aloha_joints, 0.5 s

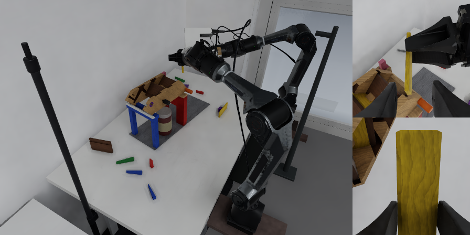R joints 22 86 -61 -50 -23 -59, 412 -57 321, 77 63 -10, -9 27 96, 33. L joints -22 84 -88 -44 47 47, 352 37 374, 52 -72 -45, -81 -58 -1, 29. Camera -27 787 775, 38 -68 -63, -87 -49 0
[-0.386, 1.461, -1.536, -0.764, 0.828, 0.820, 0.34, 0.386, 1.506, -1.056, -0.876, -0.407, -1.038, 0.38]

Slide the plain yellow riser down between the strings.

[-0.387, 1.471, -1.536, -0.764, 0.826, 0.820, 0.33, 0.408, 1.482, -1.067, -0.876, -0.453, -1.078, 0.00]
